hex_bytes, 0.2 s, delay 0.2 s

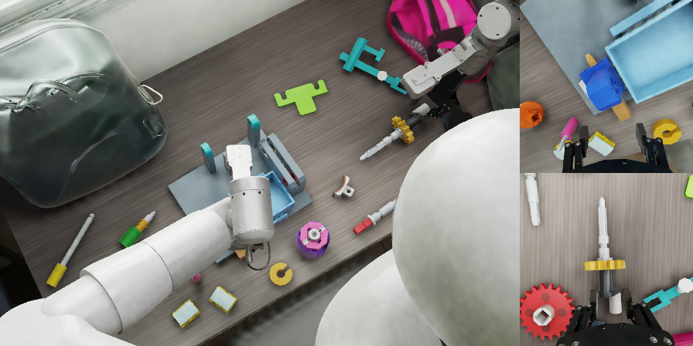R 313 1134 517, -33 92 -21, -57 -1 82, 31. L -46 1142 245, -14 99 0, 99 14 9, 59. Camera 1220, 0 95 32, 100 0 0

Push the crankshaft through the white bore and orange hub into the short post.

8078117F27FC8057FE8DA7F77B87D387B83D9CD259
